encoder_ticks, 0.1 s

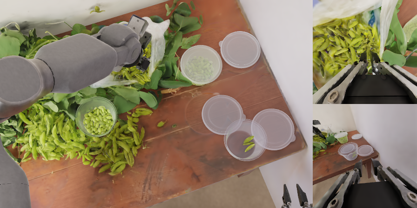R joints -132 70 45 122 26 8 1, 232 -338 116, 87 0 -49, 0 -100 0, 30. L joints -28 -81 105 -62 -128 31 -13, 607 46 43, 24 -14 -96, -49 -87 0, 11. Camera 103 6 1284, 29 -1 -96, -2 -100 0
541,2842,2557,3438,2339,2143,2054,30,1732,1128,3241,1340,595,2397,1899,11

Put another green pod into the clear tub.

541,2842,2557,3438,2339,2143,2054,30,1719,1132,3240,1327,588,2403,1894,7
